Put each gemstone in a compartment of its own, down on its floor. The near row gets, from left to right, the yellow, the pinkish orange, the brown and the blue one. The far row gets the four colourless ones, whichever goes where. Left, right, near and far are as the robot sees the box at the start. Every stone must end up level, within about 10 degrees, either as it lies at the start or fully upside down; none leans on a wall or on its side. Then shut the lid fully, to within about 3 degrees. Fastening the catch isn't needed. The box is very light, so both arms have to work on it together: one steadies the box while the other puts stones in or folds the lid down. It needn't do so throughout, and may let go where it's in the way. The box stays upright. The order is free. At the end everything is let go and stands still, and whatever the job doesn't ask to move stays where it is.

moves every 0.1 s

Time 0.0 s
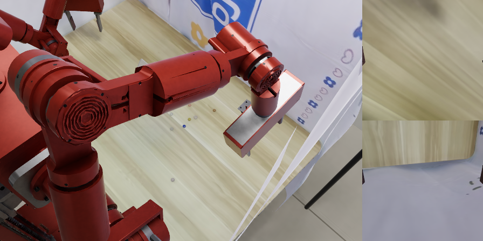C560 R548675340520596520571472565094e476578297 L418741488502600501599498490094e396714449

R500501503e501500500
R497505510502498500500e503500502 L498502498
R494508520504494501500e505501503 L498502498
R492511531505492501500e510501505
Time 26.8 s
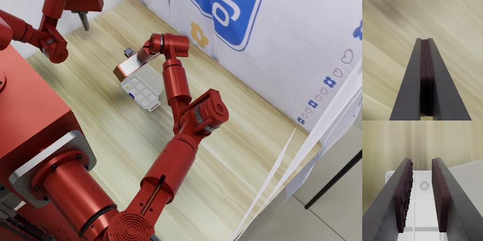C560 R459743441465585539573499568015e509679348 L417741488502600501600498490000e395714450

R500490500
R500491500
R500488500
R500490501
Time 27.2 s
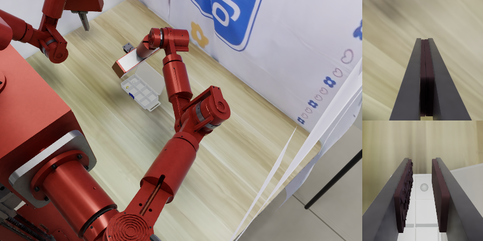C560 R459738441465585539573499568015e510677348 L417741488502600501600498490000e395714450

R500490500
R500487500
R500490500
R500491500500500500510
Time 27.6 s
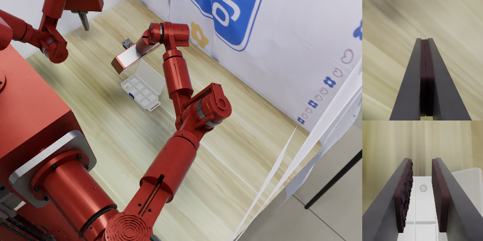C560 R459734441465585539573499568015e510675348 L417741488502600501600498490000e395714450

R500488500500500500510
R500490500
R500496500
hold
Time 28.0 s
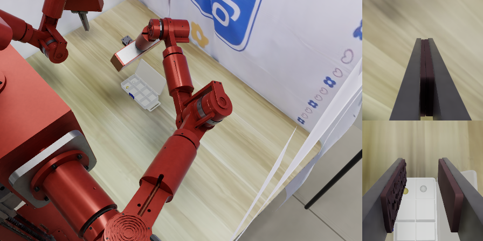C560 R459731441465585539573499568025e511673348 L417741488502600501600498490000e395714450

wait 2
R512504497499501499500e507501497
R542513487497503497500e525501488
R575522474495505494500e543501476
R595527461492507493500e552500467
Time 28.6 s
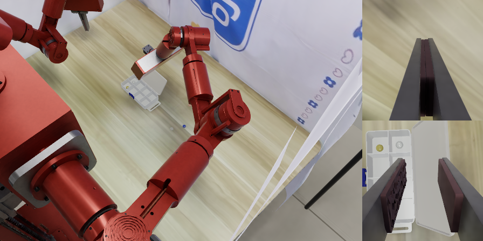C560 R482737433472589536577498564025e522673342 L417741488502600501600498490000e395714450

R594527452491508493500e551497462
R577521452492507494500e542496464
R549513467494505497500e526497475
R519505488498502499500e509499491
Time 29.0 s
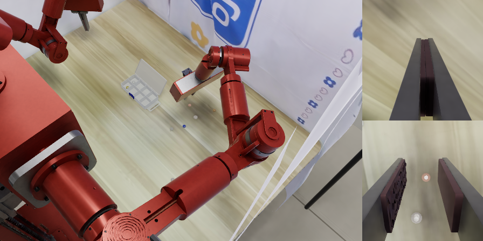C560 R510745416481594528582500557025e538672329 L417741488502600501600498490000e395714450

R503500498
hold
hold
hold
L501501499e500501499
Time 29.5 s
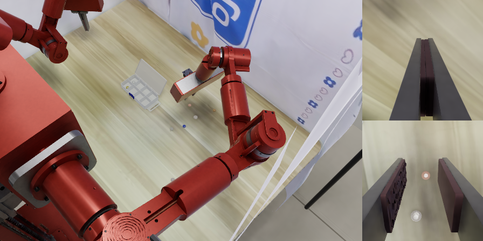C560 R510745416481594528582499557025e538672329 L417741488502600501600498490000e395715450

L505504496499498498500e499502498
L509507493497496496500e497504496
L512510490496495495500e496506495
L516512486495493494500e495508493
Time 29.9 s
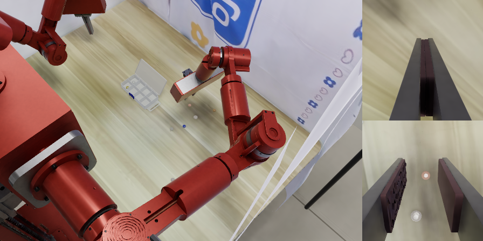C560 R510745416481594528582499557025e538672329 L422744485508600497600492497000e394716448

L520514481492491492500e494509491
L522514477490490491500e493510490
L523513473489489492500e491511489
L524511469487488492500e491512488
